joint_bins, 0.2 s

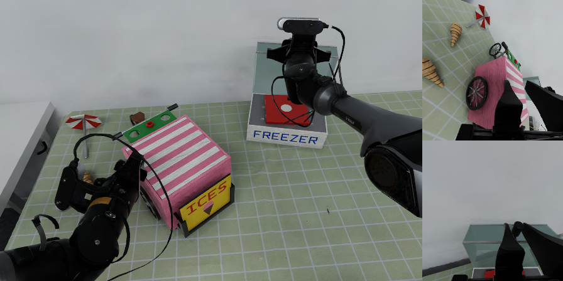R joints 19 134 -112 78 -32 -72, 661 -197 234, 97 -18 -17, -19 -98 0, 31. L joints -44 78 -27 -75 -42 -17, 326 179 174, 90 -1 -43, 37 -48 79, 34. Camera 17 9 606, 66 3 -75, 0 -100 -5

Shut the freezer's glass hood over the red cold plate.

128 128 128 127 128 129 59 128 128 128 128 128 128 87
